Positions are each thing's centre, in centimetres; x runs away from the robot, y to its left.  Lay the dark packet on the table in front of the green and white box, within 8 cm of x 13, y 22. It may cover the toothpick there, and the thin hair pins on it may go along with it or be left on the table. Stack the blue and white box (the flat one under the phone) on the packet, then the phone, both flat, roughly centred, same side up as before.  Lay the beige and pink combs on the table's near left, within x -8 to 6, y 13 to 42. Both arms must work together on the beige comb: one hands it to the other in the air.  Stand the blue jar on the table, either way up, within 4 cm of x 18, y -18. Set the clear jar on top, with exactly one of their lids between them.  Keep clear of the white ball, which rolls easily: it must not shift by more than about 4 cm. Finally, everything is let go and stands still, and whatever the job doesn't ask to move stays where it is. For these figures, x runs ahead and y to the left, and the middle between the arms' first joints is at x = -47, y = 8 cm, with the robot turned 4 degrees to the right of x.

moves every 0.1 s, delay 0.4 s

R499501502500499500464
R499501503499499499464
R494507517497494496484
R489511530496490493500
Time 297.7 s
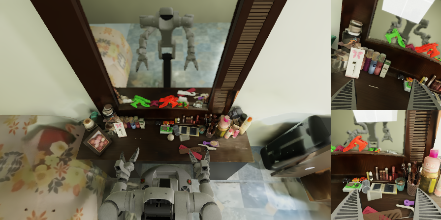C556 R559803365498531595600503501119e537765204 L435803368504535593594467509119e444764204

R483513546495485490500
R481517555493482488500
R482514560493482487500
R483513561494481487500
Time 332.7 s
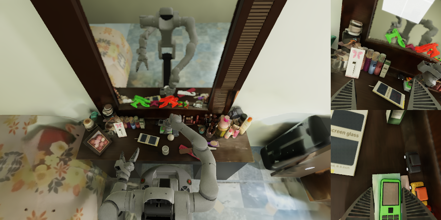C556 R494858438471593520511482598061e552761347 L435803368504535593594467509119e444764204

R443495472500505501490
R443501466499506501490e463512489
R446505462499506501490e462515485
R450510458499507499490
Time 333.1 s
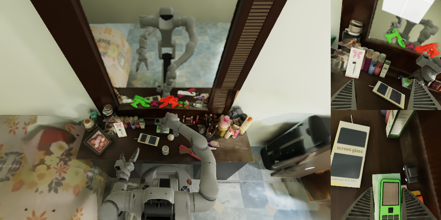C556 R487851436471593520514483598061e551758348 L435803368504535593594467509119e444764204

R461511465499505499490
R469512472498503500490
R485509485
R492505492
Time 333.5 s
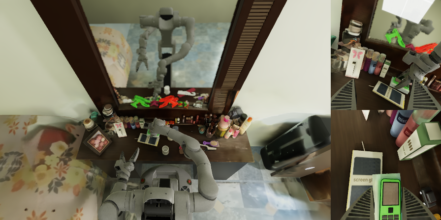C556 R464850424473593525524482595061e537762344 L435803368504535593594467509119e444764204

R498502498
hold
hold
hold
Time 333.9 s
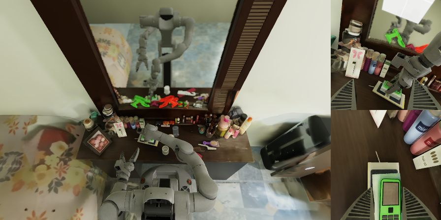C556 R454853416474593525527482595061e527765340 L435803368504535593594467509119e444764204

hold
hold
hold
R500501500
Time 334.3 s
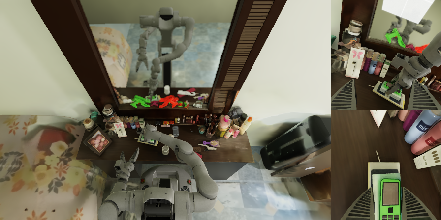C556 R454854416474594524527483595061e527765340 L435803368504535593594467509119e444764204

R500502500
R500506499
R500510499500501500490
R501508500
R500504500
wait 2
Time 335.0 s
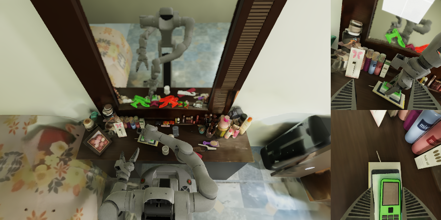C556 R454856415474594524528483594061e527766339 L435803368504535593594467509119e444764204

R500500501500500499519
R500500501500500499519
R500499501500500500513
hold
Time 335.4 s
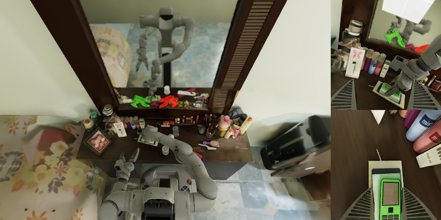C556 R454857415475594524529483594061e526766338 L435803368504535593594467509119e444764204

hold
hold
hold
R500499500
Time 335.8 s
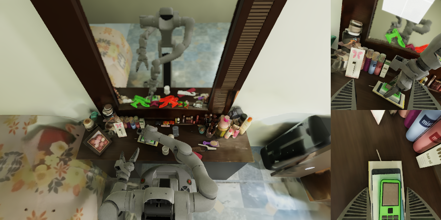C556 R454857415475594524529483594078e525766338 L435803368504535593594467509119e444764204

R500497500
R503489501500501502500
R508483502500503505500
R519481511501508514505e554518507
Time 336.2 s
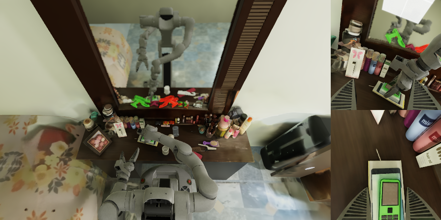C556 R454857415475594524529483594079e525766338 L435803368504535593594467509119e444764204

R528483516500513522505e571532496
R541487524500516526500
R540492521500516528500
R545499516501518524500
